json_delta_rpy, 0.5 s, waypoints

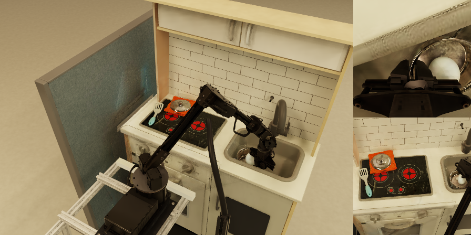R 331 -218 -39, 12 -5 -99, 33 94 0, 9. Camera -468 -369 809, 66 40 -64, 52 -85 0

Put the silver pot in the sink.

{"arm": {"position": {"x": 4.7, "y": 0.3, "z": -0.5}, "rotation": {"roll": 0.2, "pitch": -0.4, "yaw": 0.9}, "grip": 0.00}}
